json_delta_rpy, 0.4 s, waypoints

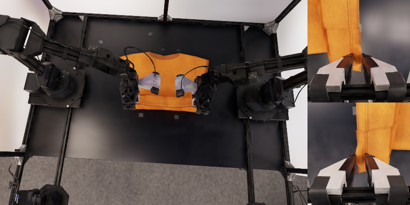R -65 -148 121, -23 10 -97, 97 1 -23, 12. L -69 107 124, -24 -10 -96, -97 -2 25, 12. Camera -283 21 928, 26 1 -97, 6 -100 1

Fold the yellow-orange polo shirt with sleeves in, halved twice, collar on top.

{"right": {"position": {"x": -45.1, "y": 6.7, "z": 39.1}, "rotation": {"roll": 2.0, "pitch": 0.3, "yaw": 0.2}, "grip": 0.00}, "left": {"position": {"x": -45.3, "y": -6.1, "z": 35.5}, "rotation": {"roll": -1.1, "pitch": 0.0, "yaw": 0.3}, "grip": 0.00}}
